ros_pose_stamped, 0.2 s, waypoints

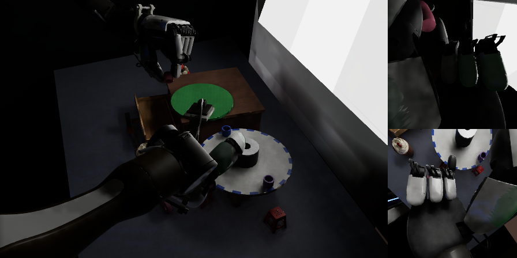R 433 -139 192, 92 29 -26, 36 -40 84, 69, tips 28 121 71, 30 27 78, 19 75 5, 35 73 -7, 50 72 -24. L 401 102 213, -36 -89 -29, 76 -45 46, 19, tips 39 -99 65, 38 -54 68, 19 -76 8, 34 -74 -5, 46 -74 -24. Camera 222 -608 667, 25 73 -64, 95 -32 0
right_pose: {position: {x: 0.4334, y: -0.1392, z: 0.1921}, orientation: {x: 0.616, y: 0.499, z: 0.568, w: 0.221}}
right_gripper: {position: 0.0694}
right_thumb: {thumb_x: 0.0275, thumb_y: 0.1207, thumb_z: 0.0712}
right_index: {index_x: 0.0300, index_y: 0.0268, index_z: 0.0781}
right_middle: {middle_x: 0.0192, middle_y: 0.0754, middle_z: 0.0049}
right_ring: {ring_x: 0.0353, ring_y: 0.0730, ring_z: -0.0072}
right_little: {little_x: 0.0497, little_y: 0.0721, little_z: -0.0242}
left_pose: {position: {x: 0.4014, y: 0.1024, z: 0.2129}, orientation: {x: 0.755, y: 0.270, z: -0.396, w: 0.447}}
left_gripper: {position: 0.0192}
left_thumb: {thumb_x: 0.0392, thumb_y: -0.0995, thumb_z: 0.0650}
left_index: {index_x: 0.0376, index_y: -0.0543, index_z: 0.0679}
left_middle: {middle_x: 0.0192, middle_y: -0.0760, middle_z: 0.0081}
left_ring: {ring_x: 0.0341, ring_y: -0.0735, ring_z: -0.0054}
left_little: {little_x: 0.0458, little_y: -0.0737, little_z: -0.0241}

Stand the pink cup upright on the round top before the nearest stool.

right_pose: {position: {x: 0.4199, y: -0.0976, z: 0.2035}, orientation: {x: 0.450, y: 0.571, z: 0.644, w: 0.238}}
right_gripper: {position: 0.0608}
right_thumb: {thumb_x: 0.0277, thumb_y: 0.1193, thumb_z: 0.0712}
right_index: {index_x: 0.0302, index_y: 0.0283, index_z: 0.0779}
left_pose: {position: {x: 0.3974, y: 0.0669, z: 0.2399}, orientation: {x: 0.690, y: 0.254, z: -0.444, w: 0.511}}
left_gripper: {position: 0.0000}
left_thumb: {thumb_x: 0.0392, thumb_y: -0.0996, thumb_z: 0.0651}
